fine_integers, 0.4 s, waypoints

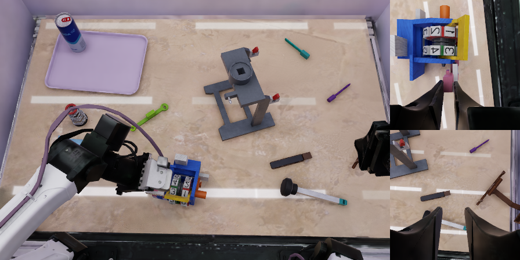R 228 -335 287, 82 6 -56, 8 -100 0, 31. L 170 110 133, -8 -67 -73, -99 12 0, 12. Camera 1 -10 907, 37 3 -93, 2 -100 -2
22818,-33519,28716,-27439,-1015,-14479,3134,16984,11049,13331,16579,-18783,6508,1176

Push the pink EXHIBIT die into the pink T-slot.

22832,-33547,28711,-27451,-1021,-14490,3210,15719,10388,13359,15712,-18712,6564,0
